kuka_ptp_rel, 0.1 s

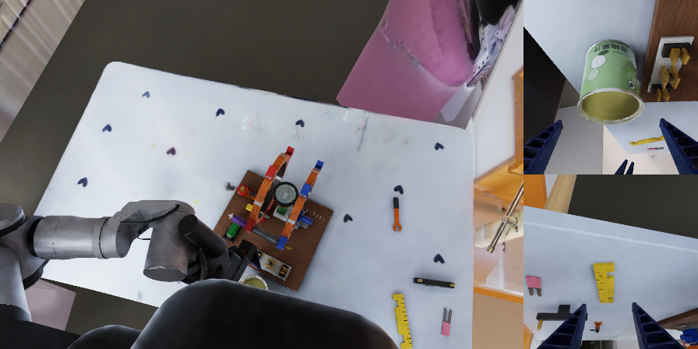R joints 60 -67 6 -121 -157 -1 -23, 117 -371 67, 49 15 -86, -27 96 2, 46. L joints -36 52 -59 -130 61 67 -59, 175 31 112, -11 -41 -90, 96 -27 0, 98. Camera 140 -12 915, 36 8 -93, 23 -97 0

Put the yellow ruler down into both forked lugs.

R: PTP_REL {A1 0.08, A2 -0.04, A3 -0.03, A4 0.07, A5 0.00, A6 -0.05, A7 0.00}
R: GRIP(46.3)
L: PTP_REL {A1 0.07, A2 0.00, A3 -0.06, A4 0.06, A5 -0.06, A6 -0.09, A7 0.05}
L: GRIP(99.3)
